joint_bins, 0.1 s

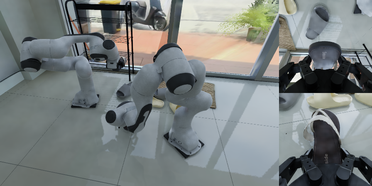R joints -56 -28 121 -151 -16 142 92, -80 -60 42, 65 4 -76, 6 -100 0, 73. L joints 24 -71 -42 -167 1 109 55, 172 207 315, 58 29 -76, -41 91 3, 72. Camera -754 -495 894, 71 38 -59, 48 -88 0

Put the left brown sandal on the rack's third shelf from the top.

123 126 131 130 130 129 125 99 130 123 137 128 132 124 134 97
